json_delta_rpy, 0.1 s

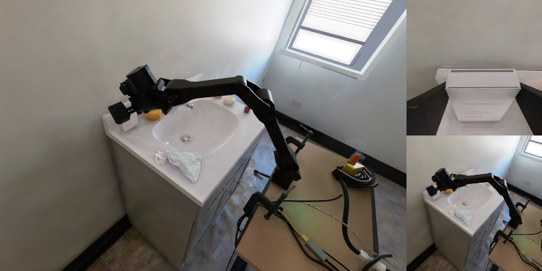R 582 232 102, 84 3 -55, 3 -100 0, 67. Camera 70 576 519, 35 -66 -66, -80 -57 15

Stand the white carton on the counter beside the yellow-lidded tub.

{"arm": {"position": {"x": -0.3, "y": -0.6, "z": -1.7}, "grip": 0.76}}
